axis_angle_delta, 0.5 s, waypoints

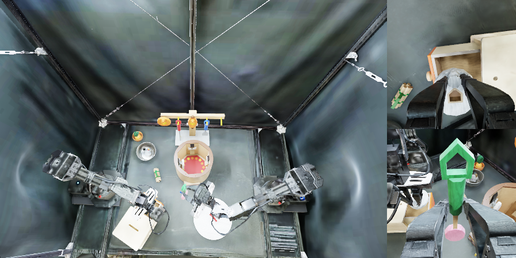R -49 13 335, 44 83 -35, 88 -47 0, 18. L -100 184 154, -9 -17 -98, -84 55 -2, 16. Camera -204 -17 1252, 44 0 -90, 3 -100 1

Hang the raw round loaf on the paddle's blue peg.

right position: 0.0 0.0 0.0; gripper: 0.0
left position: 4.5 -4.4 4.4; rotation: -0.79 0.61 -0.08 33.2; gripper: 0.0
